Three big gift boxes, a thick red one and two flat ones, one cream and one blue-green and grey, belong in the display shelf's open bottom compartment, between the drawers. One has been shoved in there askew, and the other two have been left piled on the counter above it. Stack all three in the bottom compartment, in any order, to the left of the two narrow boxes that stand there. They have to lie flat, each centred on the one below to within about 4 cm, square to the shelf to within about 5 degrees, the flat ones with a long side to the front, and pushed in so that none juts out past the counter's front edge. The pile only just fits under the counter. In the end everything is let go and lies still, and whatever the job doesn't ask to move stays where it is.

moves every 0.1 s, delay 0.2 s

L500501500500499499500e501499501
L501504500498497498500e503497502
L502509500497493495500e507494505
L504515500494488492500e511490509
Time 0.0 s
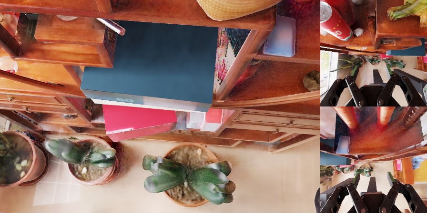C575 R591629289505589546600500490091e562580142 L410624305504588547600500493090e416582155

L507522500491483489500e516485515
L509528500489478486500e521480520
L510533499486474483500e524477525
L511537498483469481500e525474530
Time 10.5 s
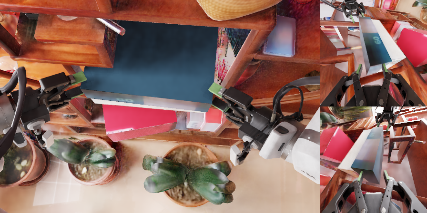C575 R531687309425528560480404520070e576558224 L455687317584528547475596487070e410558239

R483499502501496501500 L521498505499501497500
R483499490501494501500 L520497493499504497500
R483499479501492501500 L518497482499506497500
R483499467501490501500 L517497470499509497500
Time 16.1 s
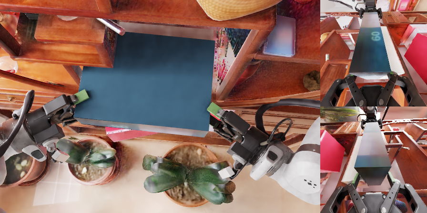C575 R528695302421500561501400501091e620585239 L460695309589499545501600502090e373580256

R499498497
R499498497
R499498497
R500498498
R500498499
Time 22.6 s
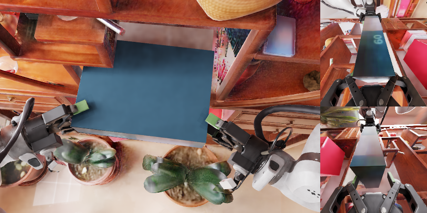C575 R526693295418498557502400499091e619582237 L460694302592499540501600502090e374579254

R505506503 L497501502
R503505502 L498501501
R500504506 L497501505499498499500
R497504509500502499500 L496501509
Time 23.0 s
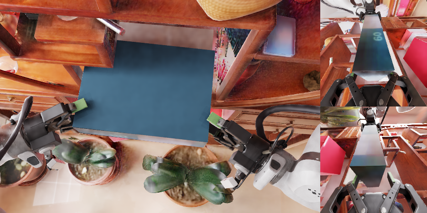C575 R527694296418499558501400500091e619582237 L459694303591499541500600502090e373579254

R495504510 L495501512499497499500
R492504507 L497501511
R489504506500500500500 L497501510
R488504506 L498501510500497499500
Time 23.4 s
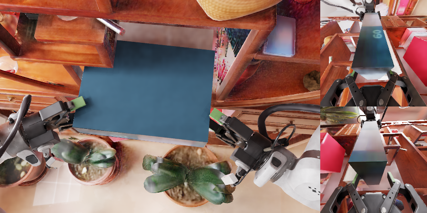C575 R529694299420499560501400501091e619582238 L458694305591499542500600502090e373579254

R487504507 L498501511
R487505508500500499500 L498501512499497499500
R488505506 L499501509
R489505503 L501501507
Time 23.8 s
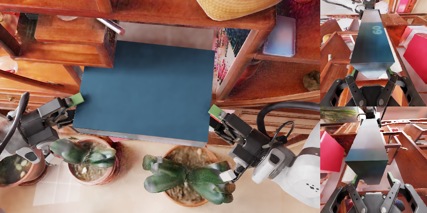C575 R528694301421499561502400501091e619583239 L457694307590499544500600502090e373579254

R490505500 L502501505
R491505499 L502501504
R491505499 L503501503
R491505498 L503501503
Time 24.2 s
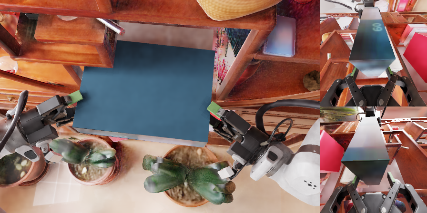C575 R527694302421499562502400501091e619583239 L456694308590500544500600502090e373579254

R492505499 L503501502
R494504499 L503501502
R497502500 L503501502
L502501501
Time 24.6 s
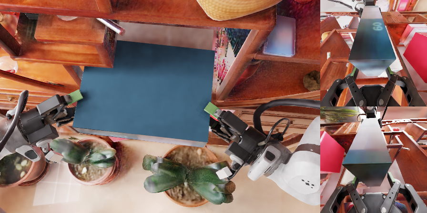C575 R525695302420500560501400501091e619584240 L456694309589499545501600501090e373579255

hold
hold
hold
hold
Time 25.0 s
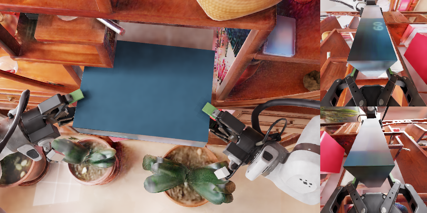C575 R525695302420500561501400501091e620585241 L457694309589498545501600501090e373580255

R501500499500500500460 L500501499500500501460
R501500499500500500460 L500501499500500501460
R501500499500500500460 L500501499500500501460
R501498500500500501460 L500501499500500501460
R500496500501500501460 L500499499501500500460
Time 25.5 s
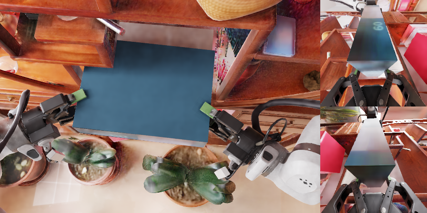C575 R525696302420501561500400502072e620585241 L457695309589499545501600501072e372580255

R499496500501500501460 L500499499501501500460
R499495500501500501460 L501499499501501500460
R499496500501500501460 L500499499501501500460
R499495500
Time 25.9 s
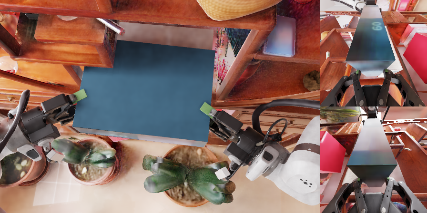C575 R525696302421501561500400502071e620585240 L457695309589499545501600500071e373580255

R499495500
R499496500
R499496500
R499490499 L500493498
R499484498501499501490 L500487497
R498481486501494501490 L500484485501507500490
R497479473501488501490 L499482472501512500490
R495481458500482502490 L498484458500517500490
R494483448500478502490 L497486449500520500490
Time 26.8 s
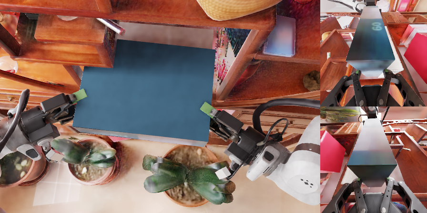C575 R525694299418501557499400500071e619582239 L457693306592499539501600502071e374578254

R495486452499480502490 L496488452499517500490
R496488451499480502490 L496489450499518500490
R497488450499479502490 L497489448499518500490
R498489456499482502490 L497490454499516499490
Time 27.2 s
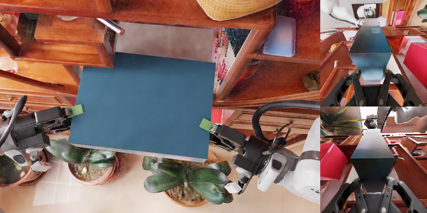C575 R523692287410501543499400500070e616579236 L456692295597499523501600502071e375576252

R499491457499485502490 L497491455499513499490
R499492456499487502490 L497492455499511499490
R499493454499487502490 L497492453499511499490
R499494453499487502490 L497492452499511499490
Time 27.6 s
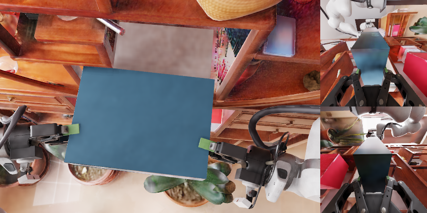C575 R522692275404501528499400500070e615577235 L455692283600499508500600502071e375575250

R499495456499488502490 L497493454499510499490
R500496459499489502490 L497494457499509499490
R500500470499492502490 L498497469499505499490
R501503481499495502490 L498501480
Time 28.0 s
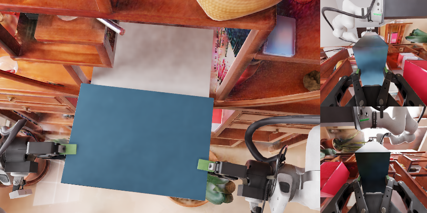C575 R520692263402501517499400500070e614576234 L454693271600500496500600502071e375575250

R500515489499497501490e512519515 L498512488
R500527493e522533523 L497524492
R500540496 L497537494
R499551498 L496547497
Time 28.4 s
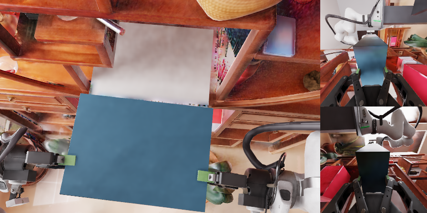C575 R520694258401501514499400502070e616579236 L453695266600500494500600500071e373577250

R499546499 L497542500
R499549500 L497545501
R499551499 L497547501
R500543499 L497539500
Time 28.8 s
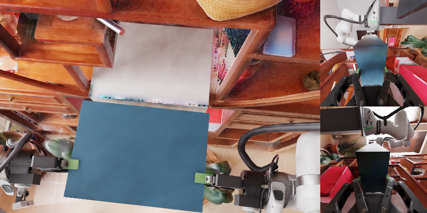C575 R519705258401501514499400502070e623590242 L453706266600500494500600500071e365587255

R499546498 L497542499
R499549497 L496545498
R499542496 L497538497
R499545495 L497541497
